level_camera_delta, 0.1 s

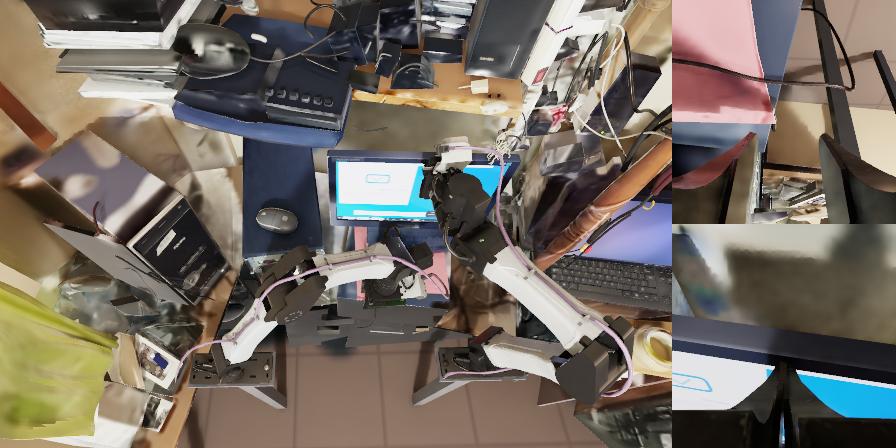R 196 652 538, -10 5 99, 99 -1 10, 0. L 70 965 338, -5 100 -2, 7 -2 -100, 42. Camera 1002, -1 86 51, 100 1 0

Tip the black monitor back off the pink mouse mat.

R503496517502500500500 L503514509502498497499
